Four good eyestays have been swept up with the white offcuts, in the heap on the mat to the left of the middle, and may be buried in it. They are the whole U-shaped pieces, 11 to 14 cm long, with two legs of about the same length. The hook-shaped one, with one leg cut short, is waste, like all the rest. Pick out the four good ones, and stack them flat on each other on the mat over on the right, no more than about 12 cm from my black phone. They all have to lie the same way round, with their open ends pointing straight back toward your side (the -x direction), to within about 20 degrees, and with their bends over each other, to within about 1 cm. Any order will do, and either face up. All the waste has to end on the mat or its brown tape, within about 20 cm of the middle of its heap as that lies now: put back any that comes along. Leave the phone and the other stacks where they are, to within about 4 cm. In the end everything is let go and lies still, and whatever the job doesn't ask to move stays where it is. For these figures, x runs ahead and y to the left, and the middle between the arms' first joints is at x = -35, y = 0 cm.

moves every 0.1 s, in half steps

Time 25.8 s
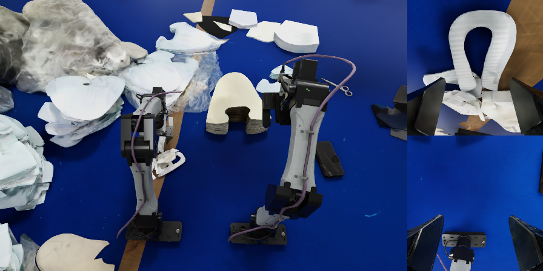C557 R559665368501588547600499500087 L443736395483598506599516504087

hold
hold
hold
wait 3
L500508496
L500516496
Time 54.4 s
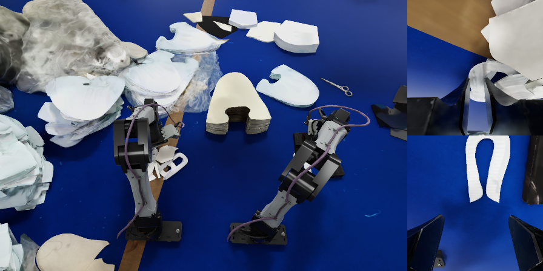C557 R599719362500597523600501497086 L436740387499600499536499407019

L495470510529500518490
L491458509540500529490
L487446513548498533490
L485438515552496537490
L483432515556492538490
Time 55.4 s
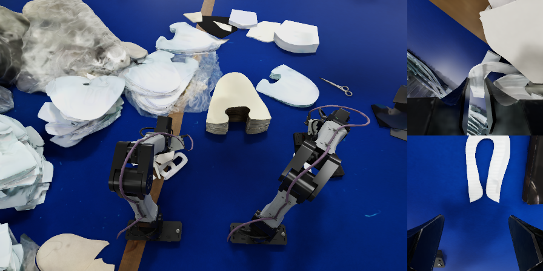C557 R599719362500597523600501497086 L436733385468585542521550416019

L463426552545488521490
L456430563535490512490
L452438563525492510490
L450436567519492509490
L453430571518494507490
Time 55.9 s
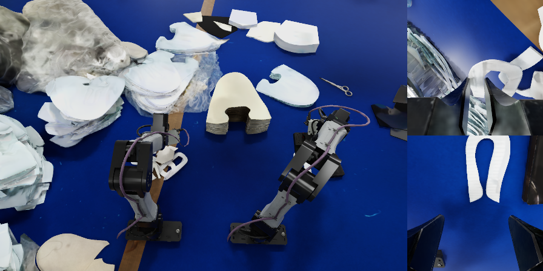C557 R599719362500597523600501497086 L430728393462578550521560423019

L466438554516496505490
L480450535512498505490
L491466515508500503490
L495470512508498503490
L495470512508498501490
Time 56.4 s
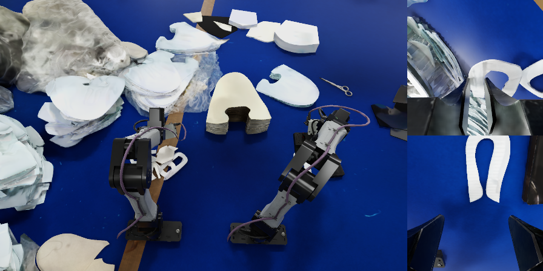C557 R599719362500597523600501497086 L427725398461576552520562424019

L495470512508498501490
L495470512508498501490
L495474508506498500490
L496480502
L496486498
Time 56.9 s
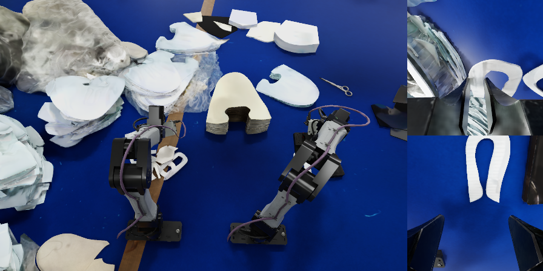C557 R599719362500597523600501497086 L427723400461574554520564426019

L496488496
L498488496
L498490498
L498496498
hold
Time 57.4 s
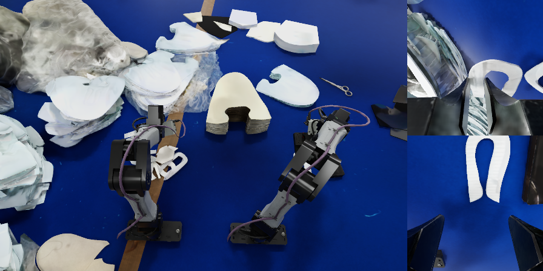C557 R599719362500597523600501497086 L427721399460574554520565427019

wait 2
L525496490498494494490
L551490479497490488490
L599494462496478476490
L637498451496470468490
L655506434490460461490
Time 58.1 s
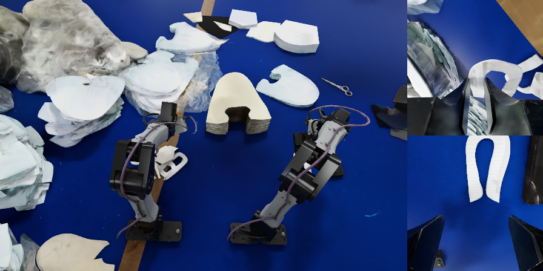C557 R599719362500597523600501497086 L443719396466579552532561427019

L652514420487452459490
L644520411483446461490
L642530407476444462490
L643564403470444466490
L645588401466444466490
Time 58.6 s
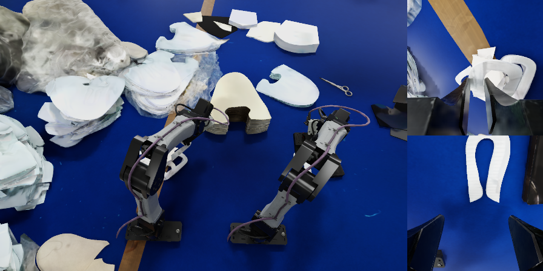C557 R599719362500597523600501497086 L474717387477587543562547437019

L647582399466444468490
L651562402466444468490
L654542408468442470490
L654538408468442472490
L651552402462442475490
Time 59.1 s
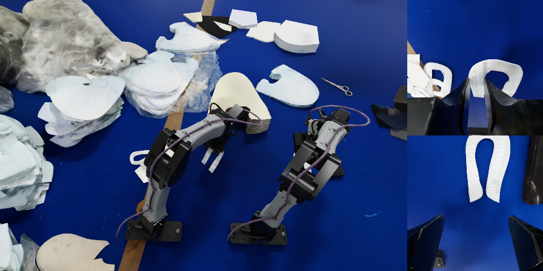C557 R599719362500597523600501497086 L507723376490596528586522454019

L647566395457442479490
L645574395455442483490
L647574397457442485490
L620572408461450489490
L596570418462456494490
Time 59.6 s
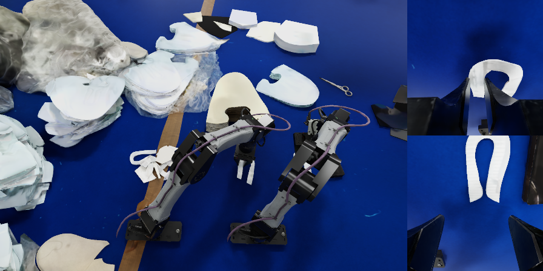C557 R599719362500597523600501497086 L537731363501599511597501478019

L546568437470470502490
L517570453476480506490
L498560464479488509490
L494552468483492509490
L492550469483496509490
